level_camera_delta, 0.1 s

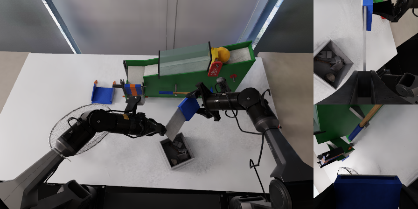R 128 640 334, -63 70 33, 50 69 -53, 70. L -5 591 215, 76 64 13, 64 -69 -34, 14. Camera 875, -2 89 46, 100 2 0

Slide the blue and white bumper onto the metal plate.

R490492498509490496489 L500500500500500500486
